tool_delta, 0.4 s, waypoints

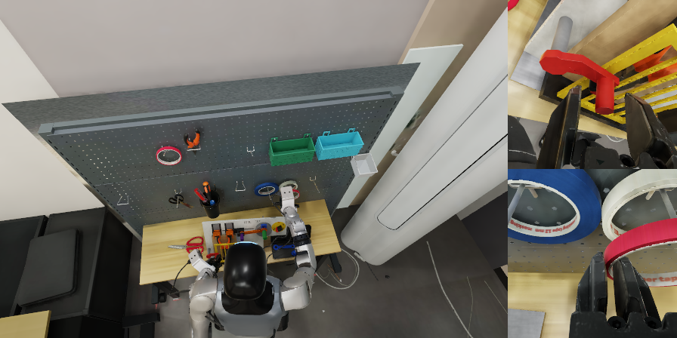R 135 1092 594, -13 51 85, 99 0 15, 6. L -165 1225 354, 17 67 72, 82 -50 27, 34. Camera 1328, 0 82 57, 100 0 0

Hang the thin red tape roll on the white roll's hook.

R499498500500500500534 L500500500500500500466
